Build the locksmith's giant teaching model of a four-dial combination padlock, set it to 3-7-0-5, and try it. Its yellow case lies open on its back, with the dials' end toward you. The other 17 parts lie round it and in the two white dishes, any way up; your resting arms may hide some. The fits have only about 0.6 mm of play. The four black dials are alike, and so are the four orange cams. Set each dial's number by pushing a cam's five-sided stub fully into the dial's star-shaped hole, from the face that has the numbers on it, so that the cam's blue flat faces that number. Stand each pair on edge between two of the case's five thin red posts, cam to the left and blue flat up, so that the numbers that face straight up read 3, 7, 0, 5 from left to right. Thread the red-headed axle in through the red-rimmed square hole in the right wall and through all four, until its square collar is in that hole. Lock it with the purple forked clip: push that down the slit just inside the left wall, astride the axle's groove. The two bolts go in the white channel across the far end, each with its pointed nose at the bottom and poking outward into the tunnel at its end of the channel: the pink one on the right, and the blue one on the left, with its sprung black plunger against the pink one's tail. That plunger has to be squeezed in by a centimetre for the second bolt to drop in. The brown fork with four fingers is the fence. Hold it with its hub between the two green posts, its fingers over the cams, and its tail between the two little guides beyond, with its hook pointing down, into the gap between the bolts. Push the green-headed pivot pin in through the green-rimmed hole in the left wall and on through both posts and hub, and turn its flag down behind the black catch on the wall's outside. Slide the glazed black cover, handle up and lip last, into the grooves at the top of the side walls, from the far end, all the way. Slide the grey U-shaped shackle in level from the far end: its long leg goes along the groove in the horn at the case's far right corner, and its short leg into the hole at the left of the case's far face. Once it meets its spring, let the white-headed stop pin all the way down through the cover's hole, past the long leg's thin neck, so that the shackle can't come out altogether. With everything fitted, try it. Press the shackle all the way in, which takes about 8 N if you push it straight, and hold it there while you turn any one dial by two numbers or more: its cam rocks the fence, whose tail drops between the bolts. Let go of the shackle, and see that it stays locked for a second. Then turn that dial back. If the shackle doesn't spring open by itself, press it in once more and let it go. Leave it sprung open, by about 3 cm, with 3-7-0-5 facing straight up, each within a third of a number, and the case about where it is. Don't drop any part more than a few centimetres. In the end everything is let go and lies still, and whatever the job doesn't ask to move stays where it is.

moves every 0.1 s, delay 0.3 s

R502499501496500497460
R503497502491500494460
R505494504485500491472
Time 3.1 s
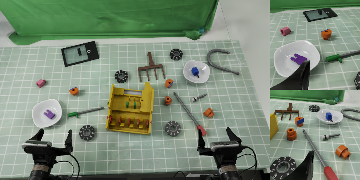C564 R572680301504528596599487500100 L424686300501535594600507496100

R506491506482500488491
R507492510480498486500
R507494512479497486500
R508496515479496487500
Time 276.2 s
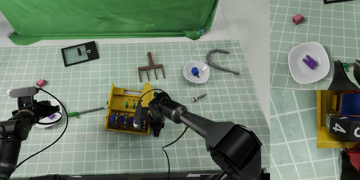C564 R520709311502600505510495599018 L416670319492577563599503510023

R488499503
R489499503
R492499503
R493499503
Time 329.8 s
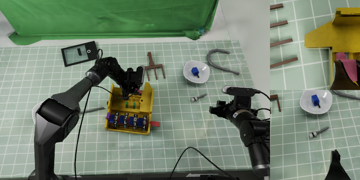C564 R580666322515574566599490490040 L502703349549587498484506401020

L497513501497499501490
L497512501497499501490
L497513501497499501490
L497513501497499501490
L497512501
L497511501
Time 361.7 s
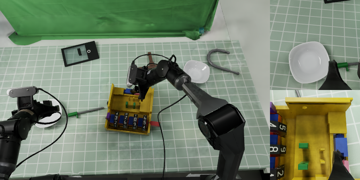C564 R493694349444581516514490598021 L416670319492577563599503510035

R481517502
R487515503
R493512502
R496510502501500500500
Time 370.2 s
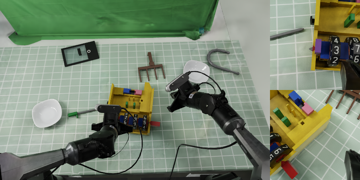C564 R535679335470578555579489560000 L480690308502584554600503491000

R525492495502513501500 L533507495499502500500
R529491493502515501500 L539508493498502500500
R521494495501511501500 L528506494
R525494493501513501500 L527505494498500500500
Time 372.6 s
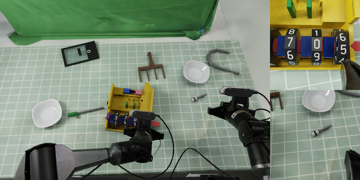C564 R579667322514575565599490490000 L507697304506586550599502485000

R500497503
R500497503
R499497503
R499497503
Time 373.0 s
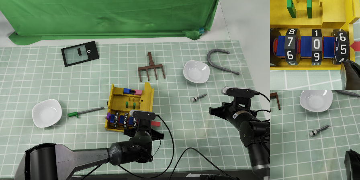C564 R580667322514575565599490489000 L507697304506586550599502485000

R499497503
R499497503
R499498503
R499499502
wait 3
L500503503
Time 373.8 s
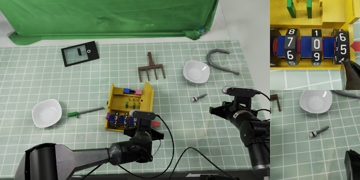C564 R580666322514574566599490489000 L507697304506586550599503485000

L500506506
L500509508499500501500
L499510509
L498509508500500501500
L498508506500500501500
L497508505
L497509505500500501500
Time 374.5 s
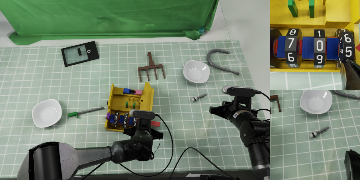C564 R580666322514574566599490489000 L506700305503587550599504486000

L496510505
L495511506499500502500
L495511506
L495511506
L496511504
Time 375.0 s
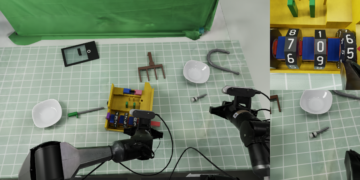C564 R580666322514574566599490489000 L506700305503587550599504486000

L496512502
L496512501
L496513500
L496513500
L496512500
L496509500
L497506499
L498502498500501501500
L499498497
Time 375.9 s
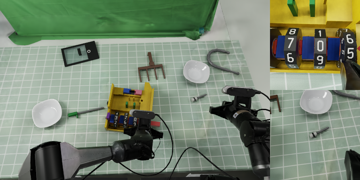C564 R580666322514574566599490489000 L506701305503587550599504486000

L500495497500501499500
L501491496
L501489496501501498500
L502487496
L502489498
L501492500
L500493500
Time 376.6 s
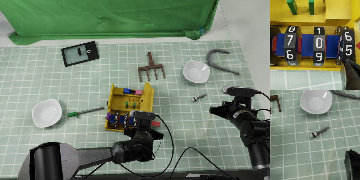C564 R580666322514574566599490489000 L507699304504587549599504486000

L500494500
L500494500
L500494500
L500495500
L500497500
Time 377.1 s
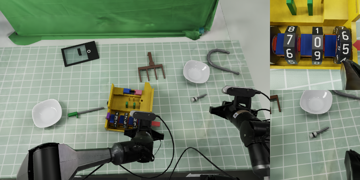C564 R580666322514574566599490489000 L507698303504587550599503486000

hold
hold
hold
L500498507
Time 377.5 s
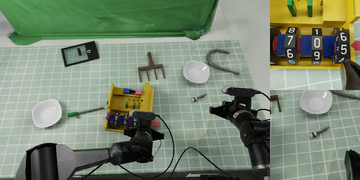C564 R580666322514574566599490489000 L507697303505586550599503486000

L500496514
L501496519
L502499522
L501505517
L500512511499500502500
L498515506498500502500
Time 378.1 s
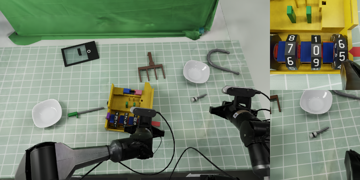C564 R580666322514574566599490489000 L508695308506586551599502485000

L498516503498500502500
L497515502498499502500
L496516501497499503500
L495518501497499503500
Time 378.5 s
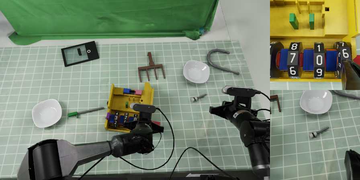C564 R580666322514574566599490489000 L507697310504586550599504485000

L494518501497499503500
L494517501498499503500
L494518501498499503500
L494518501498499503500
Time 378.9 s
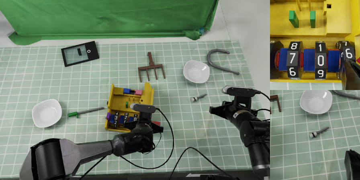C564 R580666322514574566599490489000 L506698310502587549599505485000

L494517501498499503500
L494517501498499503500
L494517501498499503500
L495517502498499503500
L495517503497499503500
L495518504497499503500
L495518505496499504500
L495518504497499504500
L495519501497499504500
L495515498497499503500
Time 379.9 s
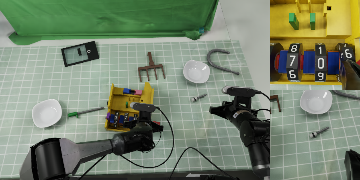C564 R580666322514574566599490489000 L507698312503587550599505486000

L495512498497499503500
L497507499498499503500
L498503500498500502500
L500499501499500500500
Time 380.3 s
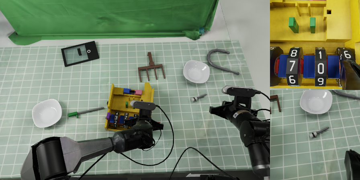C564 R580666322514574566599490489000 L507698313503587550599505485000

L501494501
L503490502500499498500
L504486503501500498500
L504484504502500497500
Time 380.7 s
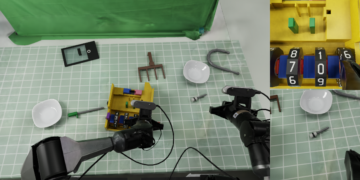C564 R580666322514574566599490489000 L507698313503587549599505484000

L504484504502500497500
L502486503502499497500
L502489503
L501491503
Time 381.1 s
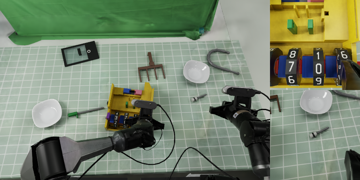C564 R580666322514574566599490489000 L508696313504587549599504484000

L501492503
L501492503
L501492503
L501493503
L500496502
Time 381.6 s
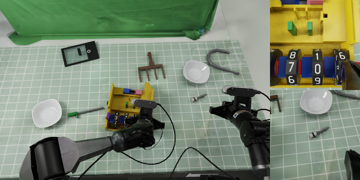C564 R580666322514574566599490489000 L508695313504587549599504485000

L500498501
hold
hold
hold
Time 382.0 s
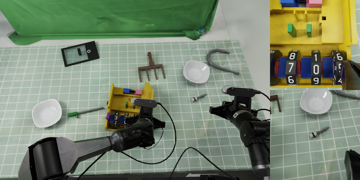C564 R580666322514574566599490489000 L508694313505586550599503485000

L500503494
L500505487500501500500
L499507483
L498509480
L498510482
L498509485
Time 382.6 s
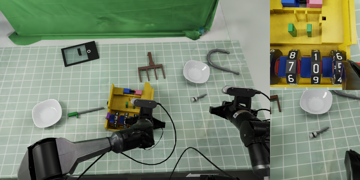C564 R580666322514574566599490489000 L508693312506586551599502485000

L499507490
L499506490
L499506490
L499507488
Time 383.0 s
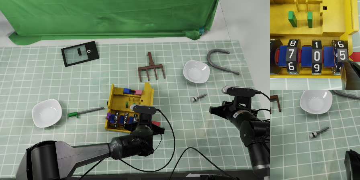C564 R580666322514574566599490489000 L507695308505586551599503486000

L499507488
L499506490
L500505493
L500505495
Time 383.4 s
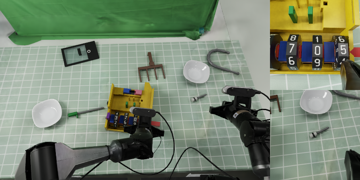C564 R580666322514574566599490489000 L507696305505586551599503486000

L500504495
L500505495
L500505496
L500504497
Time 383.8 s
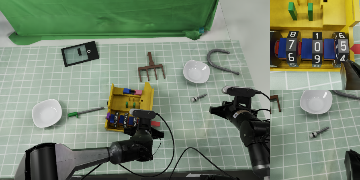C564 R580666322514574566599490489000 L507696305505586551599503486000

L501502498
hold
hold
hold
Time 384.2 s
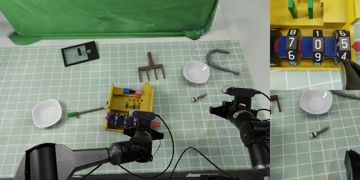C564 R580666322514574566599490489000 L507697304505586551599503485000

hold
L491497503498494499534
L483493505496489498534
L473490507494483495523
L465489508492479494500
L460491508492476494500
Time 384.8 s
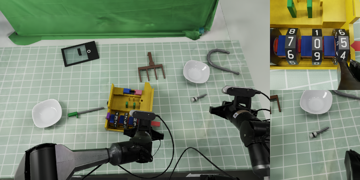C564 R580666322514574566599490489000 L506696304506587550599501487029

L460493508491475494500
L460494508491475494500
L461495507491476493500
L461497506491476493500
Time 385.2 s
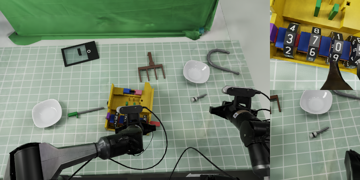C564 R580666322514574566599490489000 L498693306502589545600494507033

L461498506491476493500
L462499506491475493500
L462500506490476493500
L463501505490476493500
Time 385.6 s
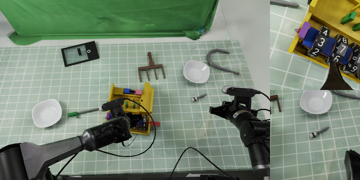C564 R580666322514574566599490489000 L485691309499593537592487536033

L463502505490476493500
L463502504491477493500
L464503504491477493500
L464504504491477493500
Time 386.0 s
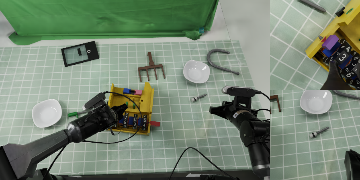C564 R580666322514574566599490489000 L474690312499596528578484560033

L465505504490477492500
L465506504490477492500
L466507504490478492500
L466508504491478492500
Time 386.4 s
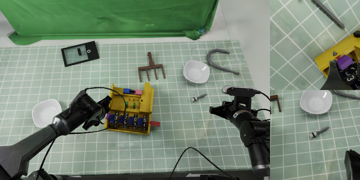C564 R580666322514574566599490489000 L463691315500598520558483580033

L467510503491478492500
L467511503490478492500
L467512504490478492500
L468514505490478491500
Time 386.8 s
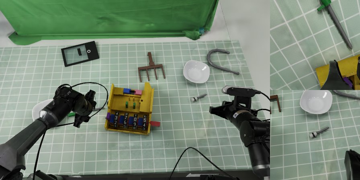C564 R580666322514574566599490489000 L452693317504599513534487593033

L469515504490479491500
L480512502492486494500
L484511501493488494500
L485511502494489495500
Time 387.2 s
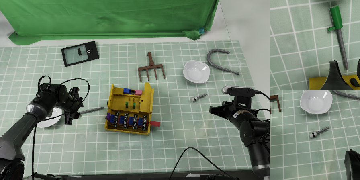C564 R580666322514574566599490489000 L441696320510599507508492599033

L485511503495489494500
L487509503495490495500
L493506503497494496500
L494505503497495497500
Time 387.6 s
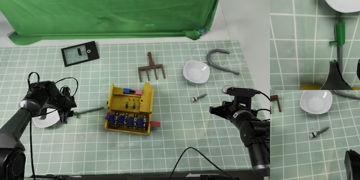C564 R580666322514574566599490489000 L435699321514599503495498600033

L495505503498495497500
L494505504498495497500
L494505505498494496500
L494505505498494496500
